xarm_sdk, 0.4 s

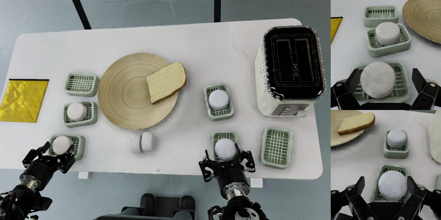R 288 -249 65, 78 17 -60, 22 -98 2, 87. L 296 274 73, 79 -8 -60, -11 -99 -2, 86. Camera 146 -202 863, 32 15 -94, 3 -99 -15
right.set_servo_cartesian([288.0, -248.7, 65.2, 178.4, -52.9, 14.0])
right.set_gripper_position(847)
left.set_servo_cartesian([296.1, 273.5, 73.4, -178.1, -52.9, -7.9])
left.set_gripper_position(839)

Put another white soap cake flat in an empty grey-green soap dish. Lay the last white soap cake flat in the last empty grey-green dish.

right.set_servo_cartesian([298.5, -172.3, 87.5, 170.0, -46.2, 48.7])
right.set_gripper_position(846)
left.set_servo_cartesian([301.0, 196.8, 100.4, -169.2, -43.5, -47.3])
left.set_gripper_position(846)
